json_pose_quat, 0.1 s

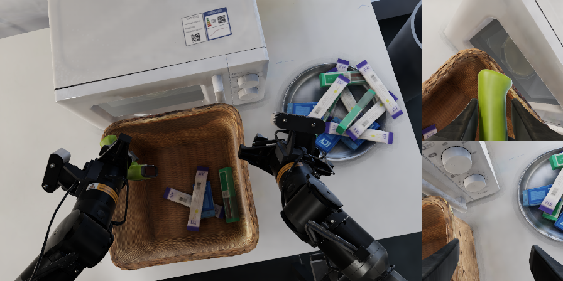R 279 -186 223, 57 2 -82, -32 -92 -24, 70. L 309 116 257, 67 -3 -74, 57 -62 54, 31. Camera 158 -104 889, 22 6 -97, -16 -98 -10
{"right": {"position": [0.279, -0.186, 0.223], "rotation": [0.071, -0.935, 0.191, -0.289], "gripper": 0.070}, "left": {"position": [0.309, 0.116, 0.257], "rotation": [0.169, 0.841, 0.402, 0.320], "gripper": 0.031}}

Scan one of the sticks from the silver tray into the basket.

{"right": {"position": [0.297, -0.220, 0.204], "rotation": [0.046, -0.941, 0.221, -0.254], "gripper": 0.071}, "left": {"gripper": 0.000}}
